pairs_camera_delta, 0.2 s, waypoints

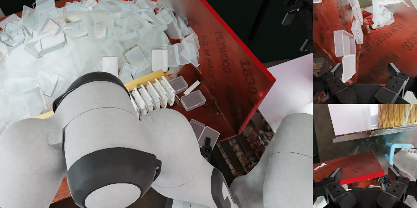R 346 -172 652, -1 53 85, 23 83 -51, 85. L 159 142 887, 25 -74 63, 17 -60 -78, 85. Camera 900, 0 -52 -86

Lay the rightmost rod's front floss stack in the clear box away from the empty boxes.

R: position x=+1 y=+0 z=-1 rotation rx=+0.1 ry=+0.6 rz=-0.2 | L: position x=+0 y=+0 z=+0 grip=-1
